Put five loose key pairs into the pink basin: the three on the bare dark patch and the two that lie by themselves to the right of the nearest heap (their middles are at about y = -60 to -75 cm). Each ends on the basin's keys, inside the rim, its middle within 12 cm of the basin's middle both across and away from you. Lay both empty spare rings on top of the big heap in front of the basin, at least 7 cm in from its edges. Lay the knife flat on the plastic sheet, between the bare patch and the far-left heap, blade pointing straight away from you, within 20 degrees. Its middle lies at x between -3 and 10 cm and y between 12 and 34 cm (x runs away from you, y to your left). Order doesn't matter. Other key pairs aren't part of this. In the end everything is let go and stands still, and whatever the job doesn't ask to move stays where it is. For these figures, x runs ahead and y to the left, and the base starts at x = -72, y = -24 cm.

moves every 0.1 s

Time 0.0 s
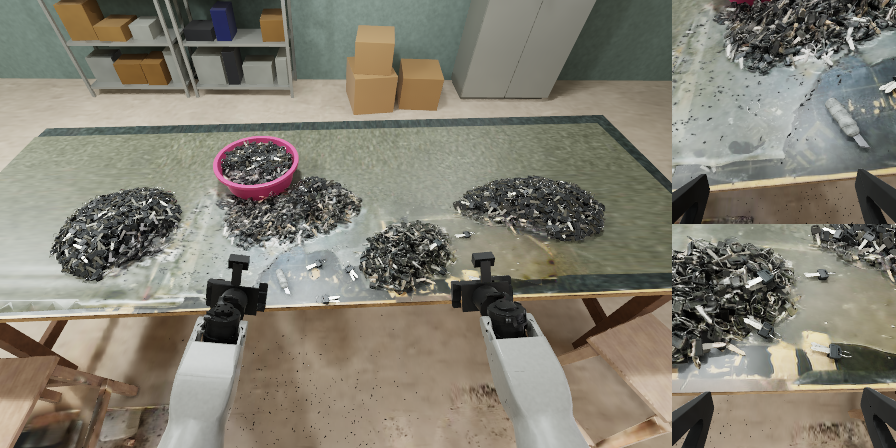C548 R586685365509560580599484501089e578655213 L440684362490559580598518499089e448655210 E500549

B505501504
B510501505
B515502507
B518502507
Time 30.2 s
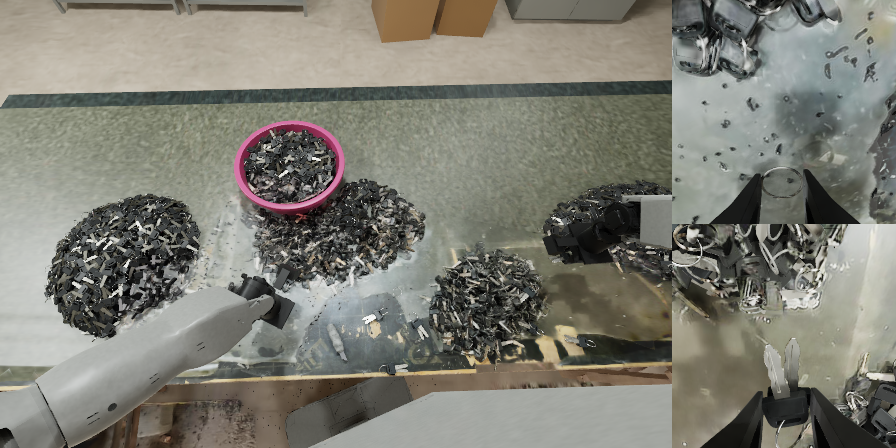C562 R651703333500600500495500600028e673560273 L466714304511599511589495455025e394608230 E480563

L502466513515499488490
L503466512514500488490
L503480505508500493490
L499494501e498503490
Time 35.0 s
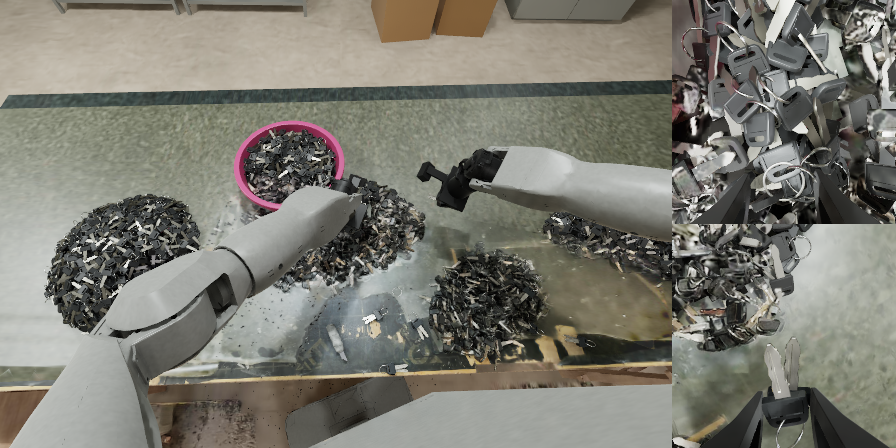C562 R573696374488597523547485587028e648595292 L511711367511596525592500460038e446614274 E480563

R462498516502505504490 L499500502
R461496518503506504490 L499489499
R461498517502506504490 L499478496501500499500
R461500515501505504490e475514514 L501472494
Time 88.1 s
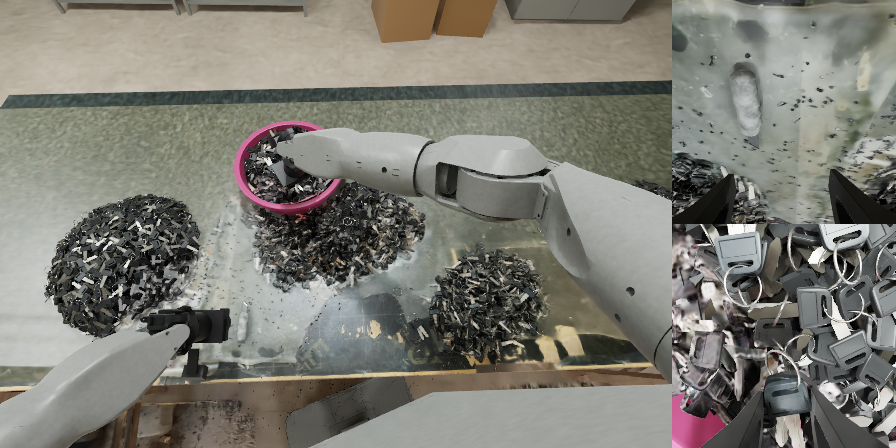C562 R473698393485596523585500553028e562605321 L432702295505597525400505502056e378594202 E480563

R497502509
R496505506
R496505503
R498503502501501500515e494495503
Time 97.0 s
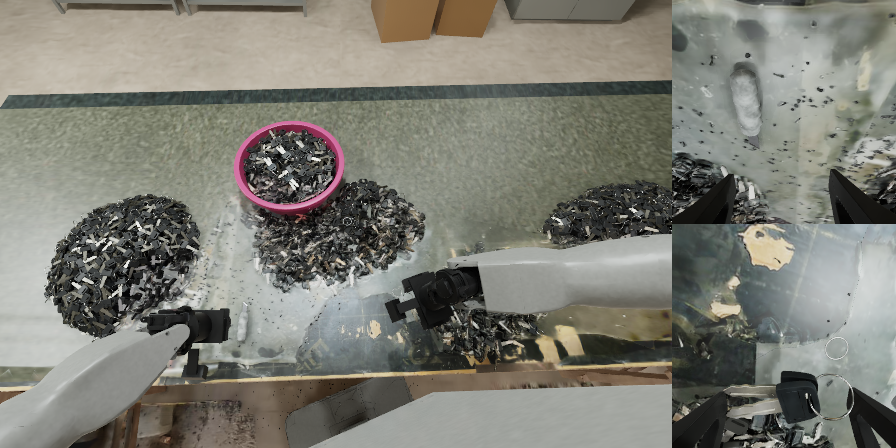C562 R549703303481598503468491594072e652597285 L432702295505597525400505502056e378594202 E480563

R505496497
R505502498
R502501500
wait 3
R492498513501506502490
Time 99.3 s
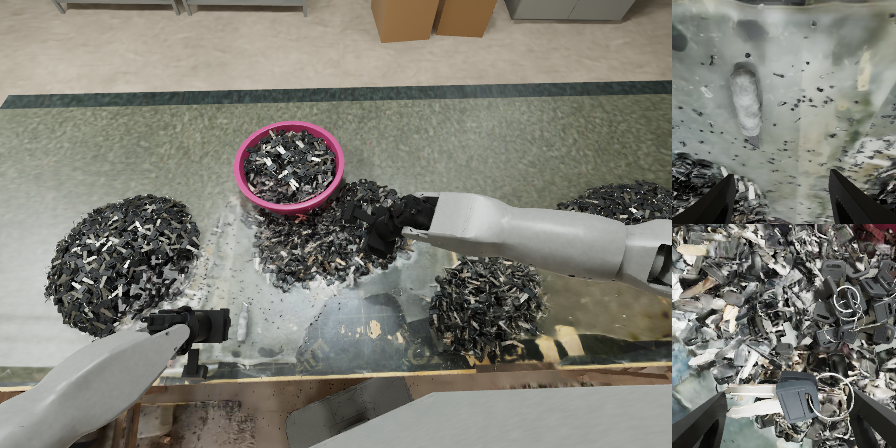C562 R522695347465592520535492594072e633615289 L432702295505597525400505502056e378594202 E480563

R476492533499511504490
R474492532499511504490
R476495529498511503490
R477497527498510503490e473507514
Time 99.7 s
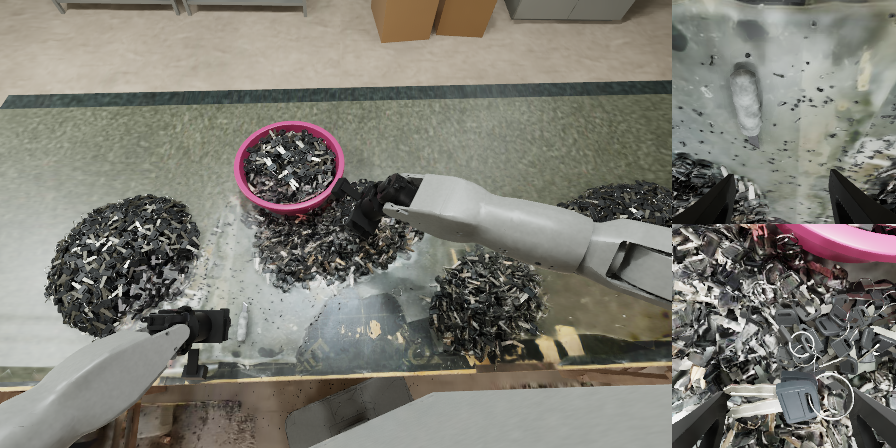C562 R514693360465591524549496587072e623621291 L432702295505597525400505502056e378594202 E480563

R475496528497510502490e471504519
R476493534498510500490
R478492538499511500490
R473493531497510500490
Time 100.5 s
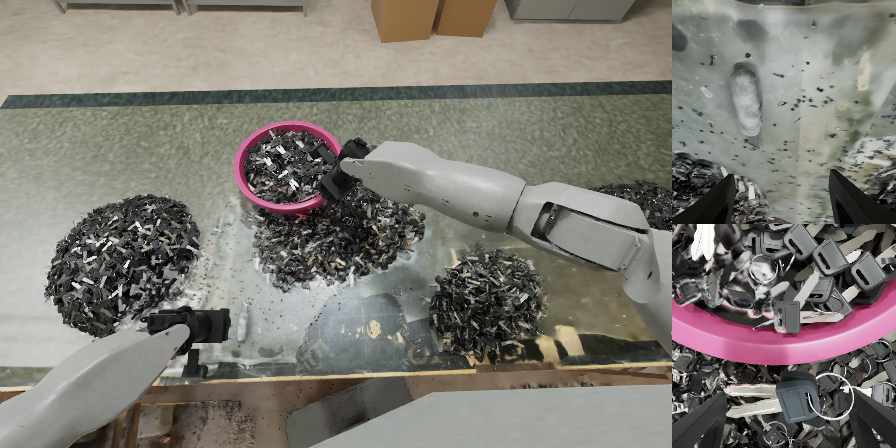C562 R500692383476594525573500568072e598619307 L432702295505597525400505502056e378594202 E480563

R472492533498510498490
R473496529498510498490
R474497531498510498490e454488518
R476498528498509498490e455485517
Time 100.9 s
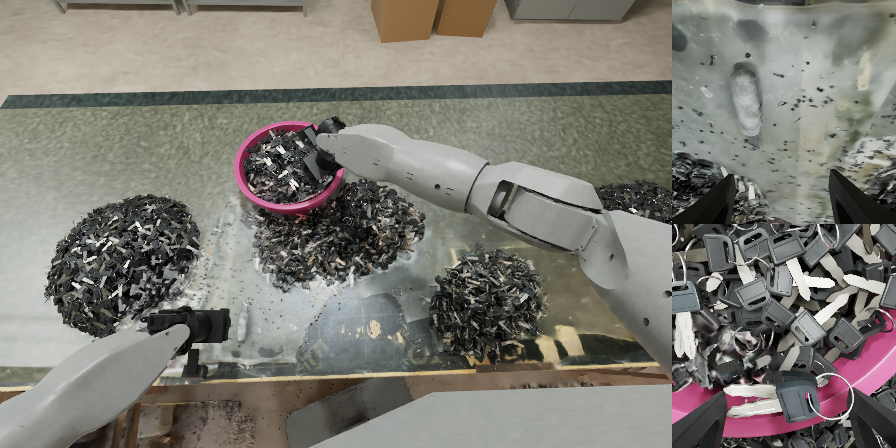C562 R492693394483596524582500557072e582615313 L432702295505597525400505502056e378594202 E480563

R483494520500505499490
R486495519501504500490
R487503515
R492508517500503499490e477485512
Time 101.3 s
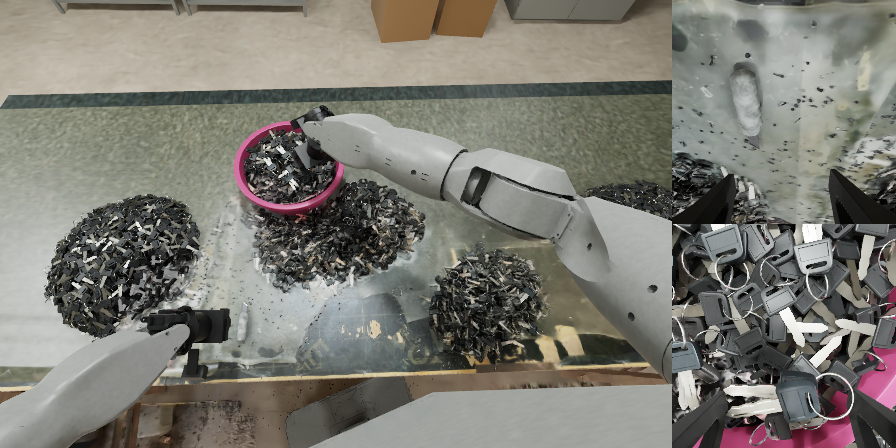C562 R488693401486596525585499553072e572612317 L432702295505597525400505502056e378594202 E480563

R491505511500502499490e482484512
R490499511
R491495514
R493500509
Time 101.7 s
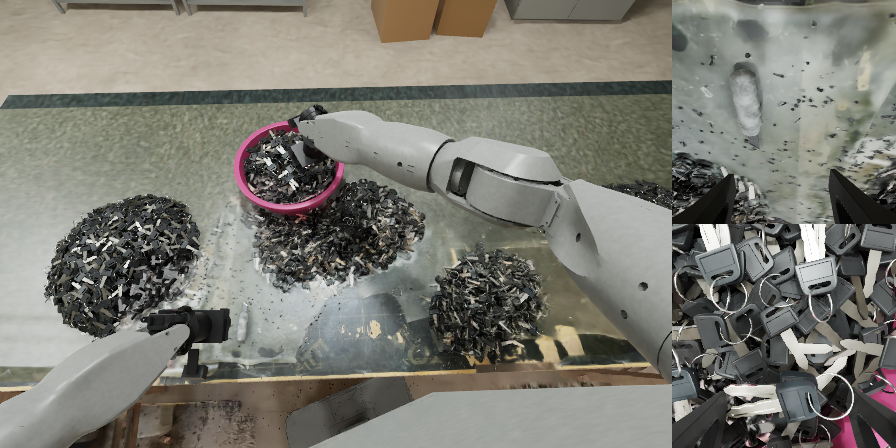C562 R485694405486596525586499551072e566608320 L432702295505597525400505502056e378594202 E480563

R495505505e489491506
R495506504e489490506
R495503506
R493496510
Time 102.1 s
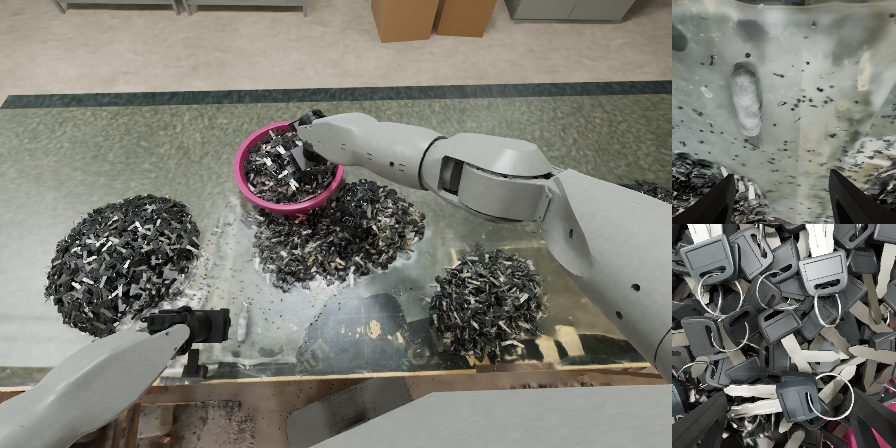C562 R485698406487596524586499551072e563606321 L432702295505597525400505502057e378594202 E480563

R495496506501500501514
R496498502500500500514
R498499501500500500512
hold
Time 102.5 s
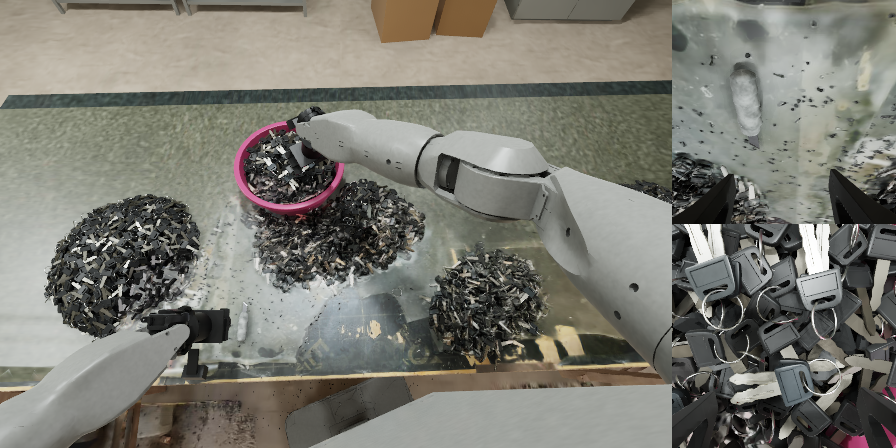C562 R484697407486596524586499551084e562605321 L432702295505597525400505502057e378594202 E480563

R498499501
hold
hold
hold
hold
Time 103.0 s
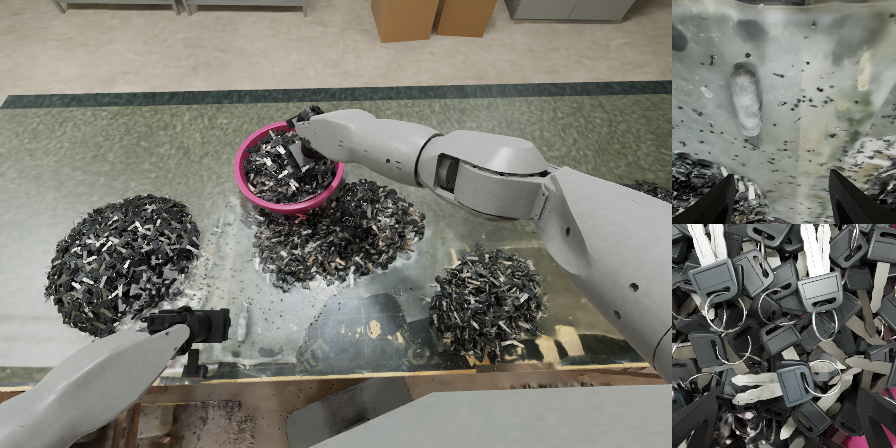C562 R484697407486596524586499551084e563605321 L432702295505597525400505502057e378594202 E480563

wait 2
R503484495502500503500
R506466491505500506500
R516472481505498510460e570502503
R535490478506498508460e576503498
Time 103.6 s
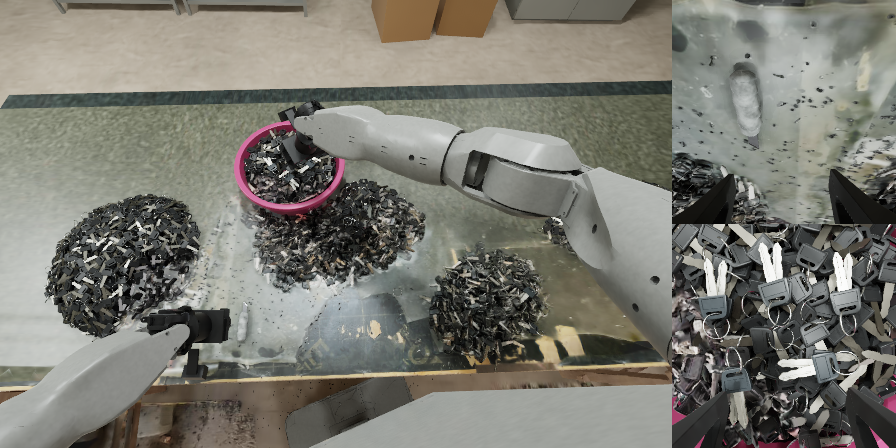C562 R480685402476592530584505554060e575605322 L432702295505597525400505502057e378594202 E480563

R541504475504498506470e569504493
R539513467502497504490e560505490
R533513466500497503500
R529511469499497502500
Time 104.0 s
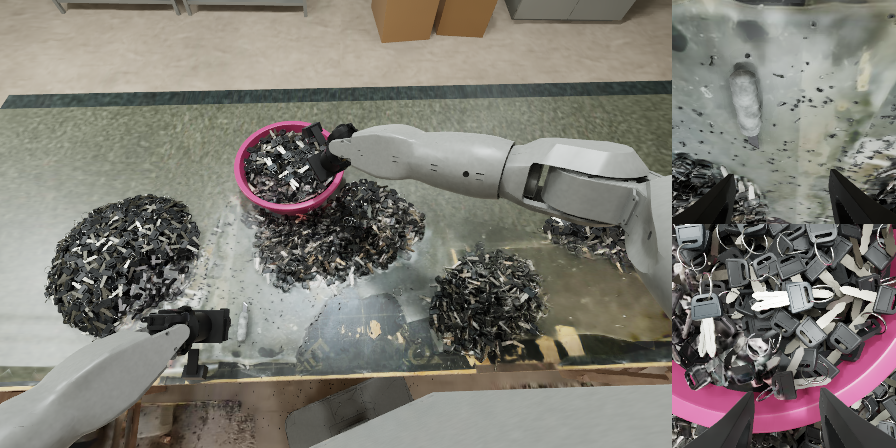C562 R494688391470590532582507557039e597606318 L432702295505597525400505502057e378594202 E480563

R526510469499496502500
R526510469499496501500
R527511469499496501500
R531513470499496499500
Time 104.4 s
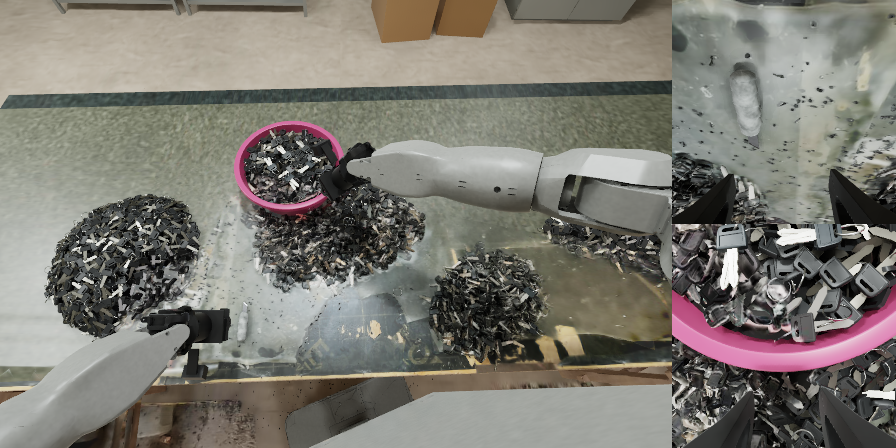C562 R499690378465589528577510563039e609606314 L432702295505597525400505502057e378594202 E480563

R531512471499496499500
R529511471498497499500
R527510470498497499500
R528510469497496498500
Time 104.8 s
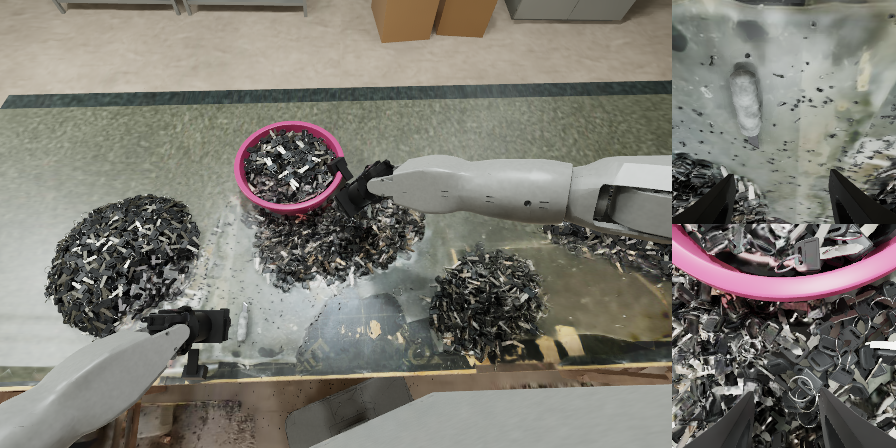C562 R508692367464590525574511567039e619604310 L432702295505597525400505502057e378594202 E480563

R528510468497496497500
R528510470497496496500
R528510469497496496500
R528510470497496496500
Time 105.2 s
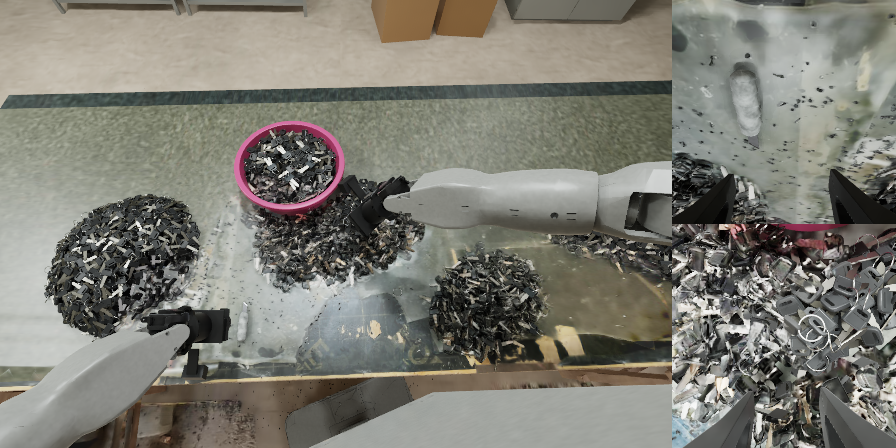C562 R516695355466592519570511571039e627602307 L432702295505597525400505502057e378594202 E480563

R528510470497496495500
R528510469496496494500
R527509469496496494500
R527510470496497494500
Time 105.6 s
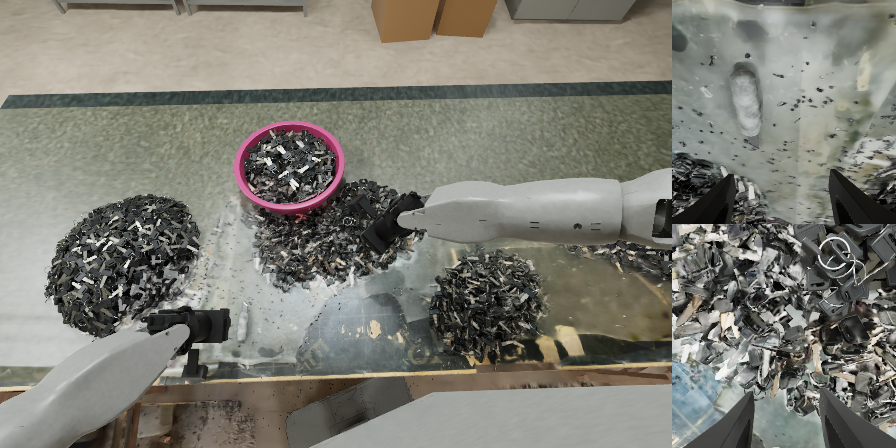C562 R525698342471595512566511575039e633600304 L432702295505597525400505502057e378594202 E480563

R528510470496497493500
R528510470496496493500
R526512469496497495500e513492496
R526514470497498496500e512493494
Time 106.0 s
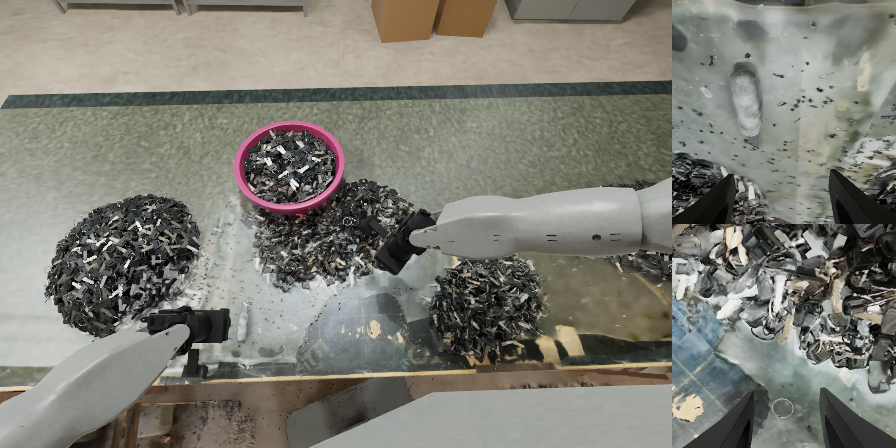C562 R534702329478597505562510578039e638598301 L432702295505597525400505502057e378594202 E480563

R526514473498498496500
R521517480499500495500
R519522481499500495500
R515523481499500495500
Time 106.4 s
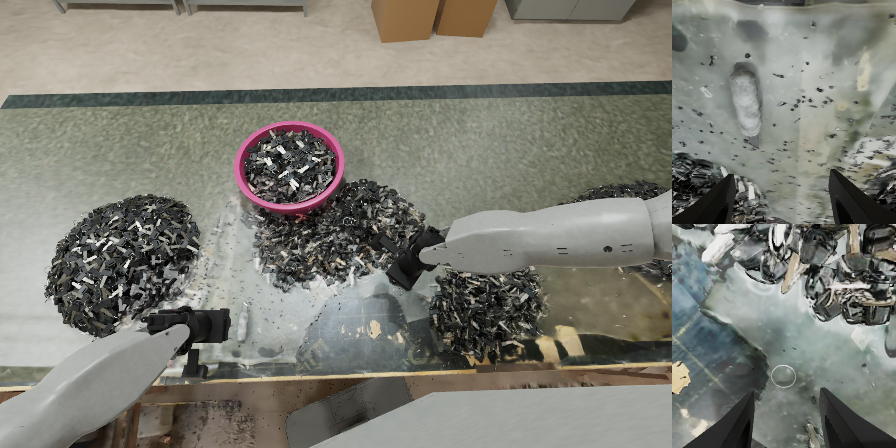C562 R541707323483598504562508578039e640597299 L432702295505597525400505502057e378594202 E480563

R513520483498500496500
R506517491498501495500
R503516497499501494500
R500514498499500494500
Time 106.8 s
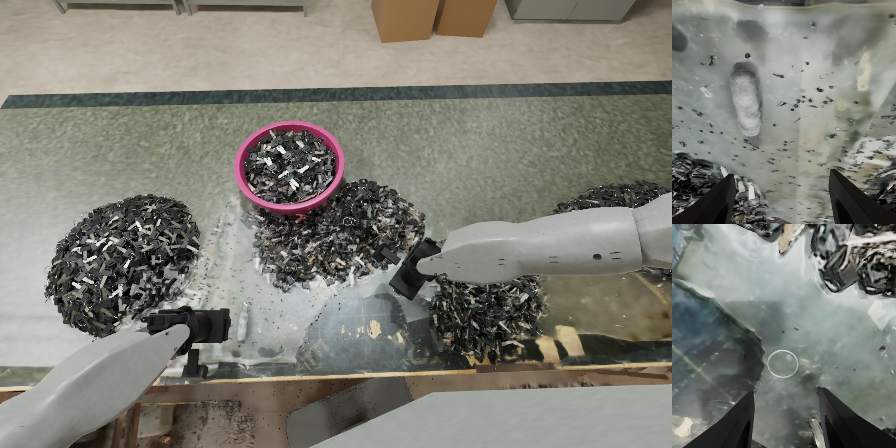C562 R544714319491600502563504578039e638600299 L432702295505597525400505502057e378594202 E480563

R498512497498500495500
R500511497498500495500
R501510499499500496500
R501510498499500496500
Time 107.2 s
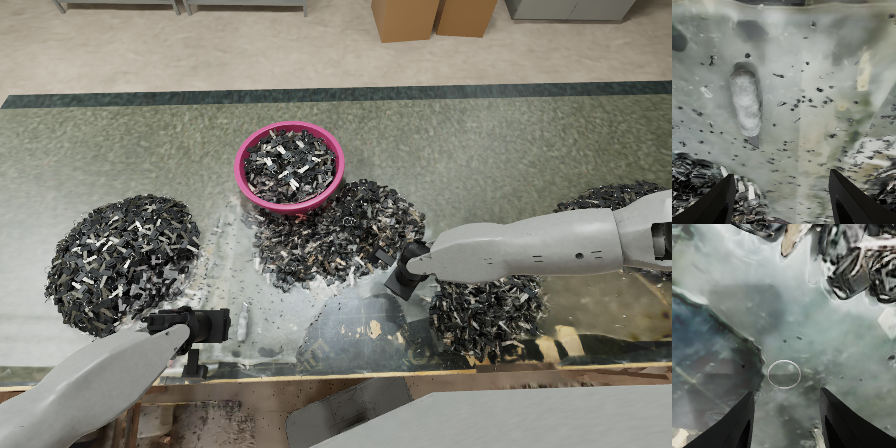C562 R544717319497600501562502578039e634603300 L432702295505597525400505502057e378594202 E480563

R502510498499500496500
R502508497499500497500
R501505497
R503504497
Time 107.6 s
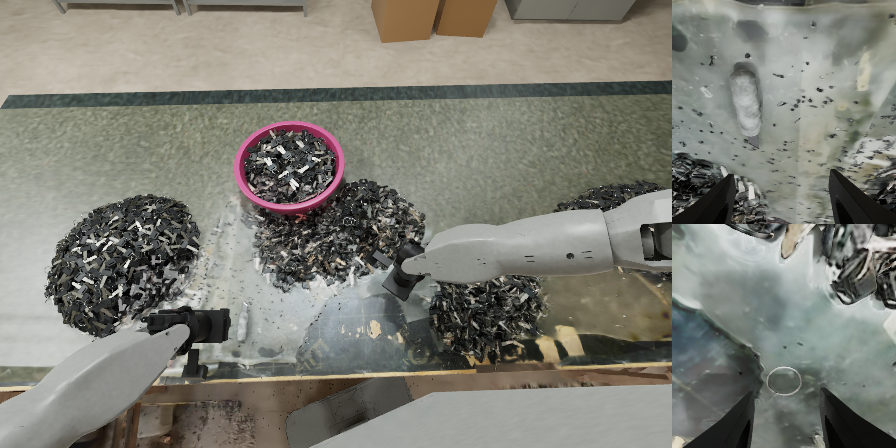C562 R543719319499600500562500578039e633605300 L432702295505597525400505502057e378594202 E480563

R503503498
R503503497
R503503497
R502503498
R502502499
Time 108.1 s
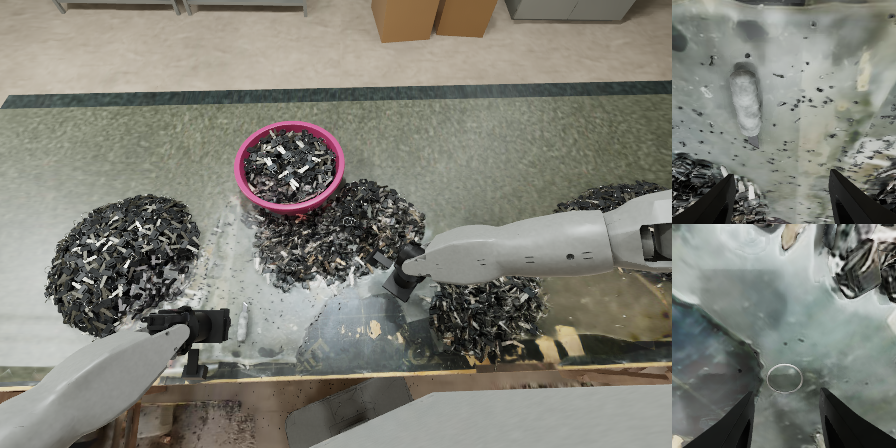C562 R544719318500600500562500578039e633605300 L432702295505597525400505502057e378594202 E480563

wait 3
R501505498
R502510495499501500500
R502511495
R499510497
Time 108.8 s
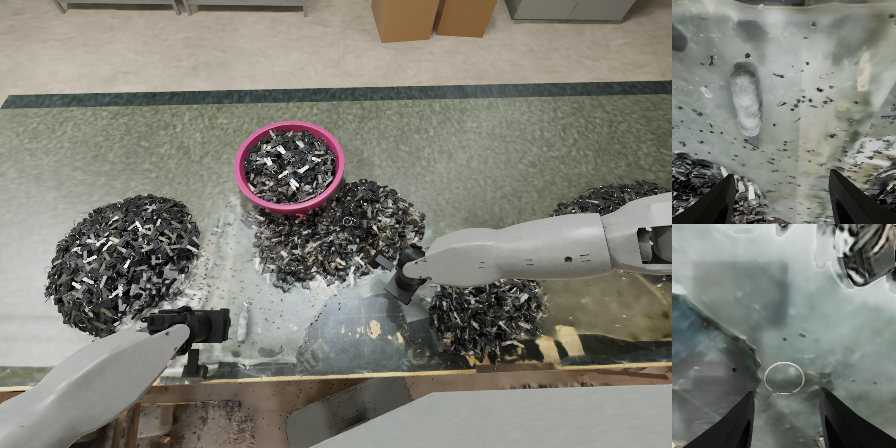C562 R546722317501600498563501577039e632606299 L432702295505597525400505502057e378594202 E480563

R497506500
R497505502
R498505500
R498506500
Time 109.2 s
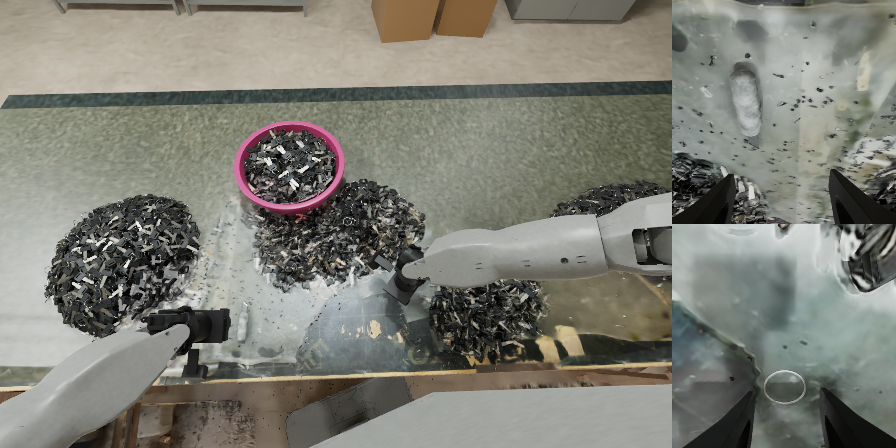C562 R545724317501600499563501577039e631607299 L432702295505597525400505502057e378594202 E480563

R498506499
R498505500
R498504500
R497504500
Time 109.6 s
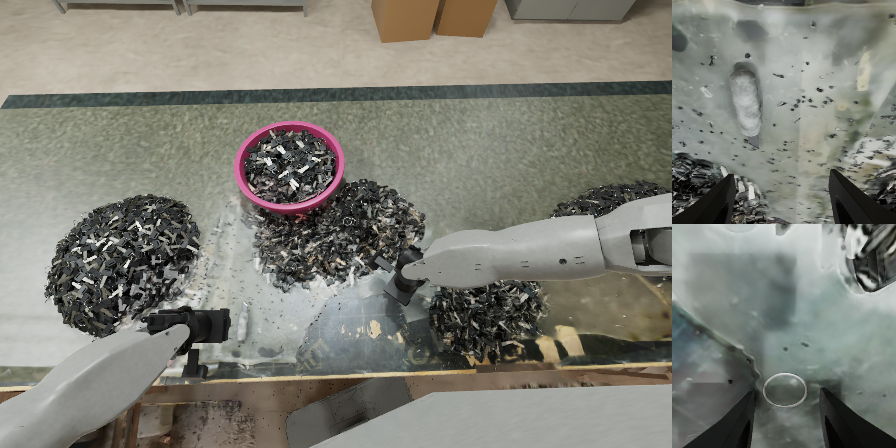C562 R545725317501600498563501578039e631607299 L432702295505597525400505502057e378594202 E480563

R497504500500500500492
R498505500500500500492
R498505501501500501490
R500505502
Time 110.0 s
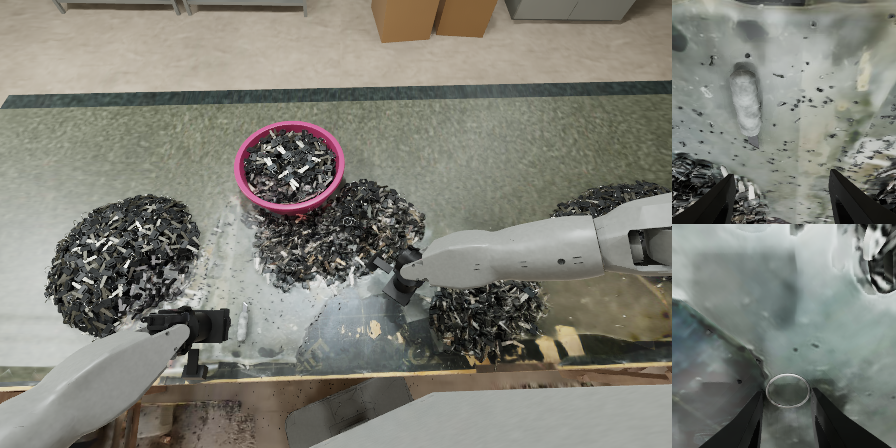C562 R545725316500600497563502578029e631607299 L432702295505597525400505502057e378594202 E480563

R500505503502500500481
R501505504502500500483
R501505504502500500485
R501505504502500500485
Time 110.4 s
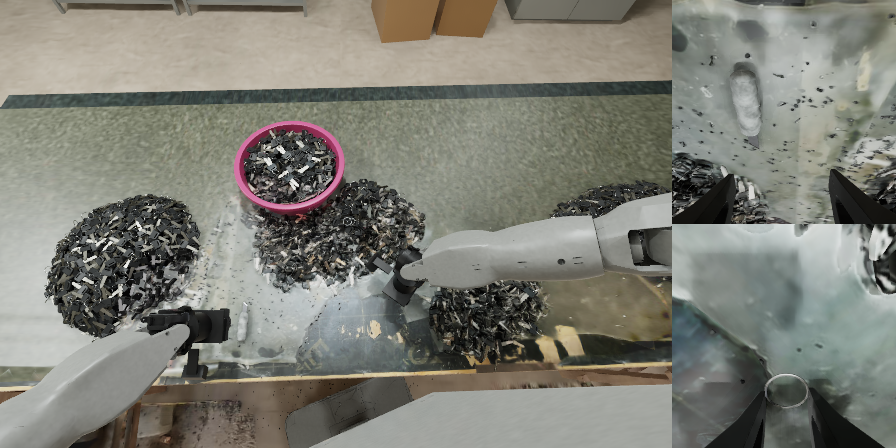C562 R544725316500600496563503578025e631607299 L432702295505597525400505502057e378594202 E480563

R501505504502500500485
R500488506503500502490
R499471508503500503490
R496460511503500509490
R496458522504501513490
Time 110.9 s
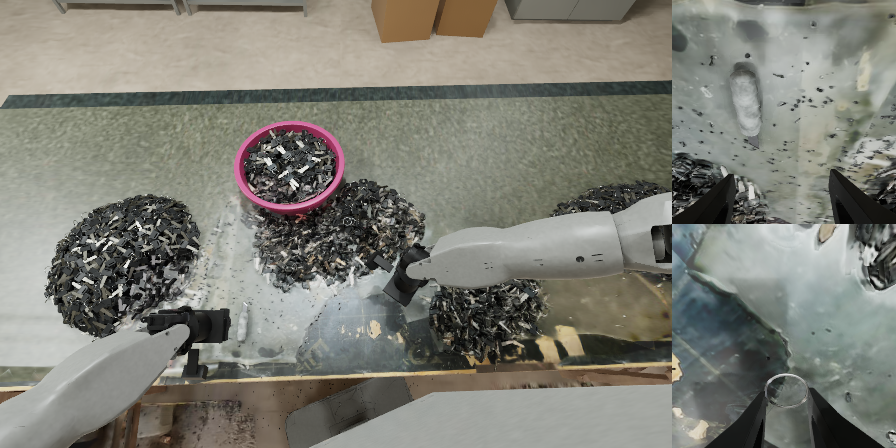C562 R542715316491600498562507578025e636602299 L432702295505597525400505502057e378594202 E480563

R497459526506501515490
R497461523506501514490
R499476512503501508490
R501491506
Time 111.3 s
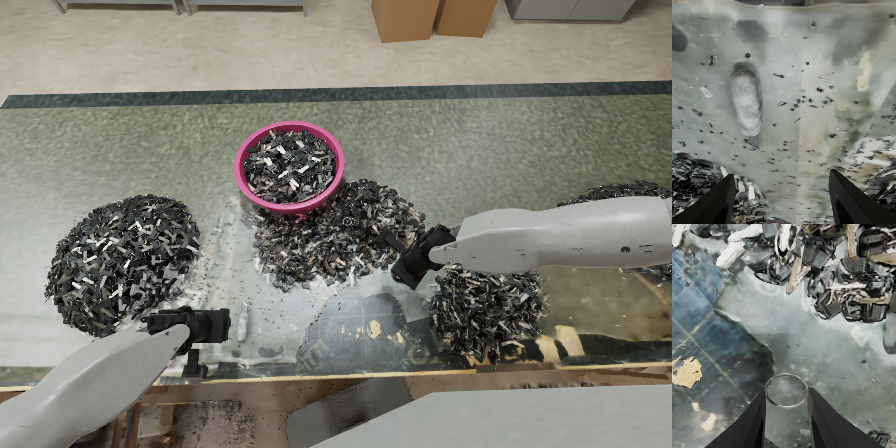C562 R541703323477597504562511578025e644594298 L432702295505597525400505502057e378594202 E480563

R500499503
R498500502
R498500501
R498500501
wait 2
